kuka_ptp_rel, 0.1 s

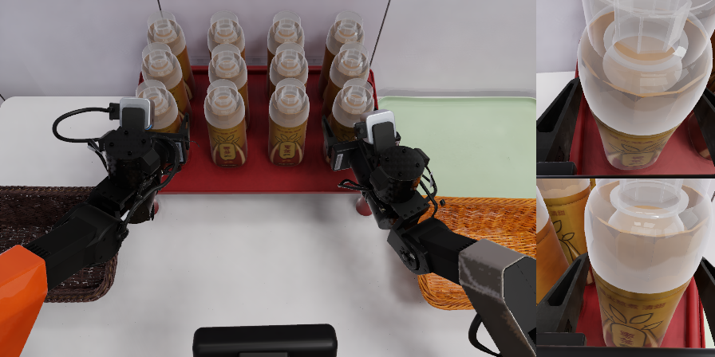R joints 28 101 -52 -44 -15 0, 445 -145 217, 96 23 -12, 23 -97 0, 79. L joints -31 98 -64 -21 25 -7, 444 162 220, 95 -7 -30, -7 -100 1, 79. Camera -3 -1 862, 46 -1 -89, -1 -100 1

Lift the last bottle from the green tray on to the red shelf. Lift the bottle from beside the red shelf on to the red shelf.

R: PTP_REL {A1 0.48, A2 -3.97, A3 3.10, A4 2.16, A5 -0.55, A6 -0.38}
R: GRIP(78.6)
L: PTP_REL {A1 -1.33, A2 -3.48, A3 0.99, A4 3.85, A5 1.56, A6 -0.44}
L: GRIP(79.0)
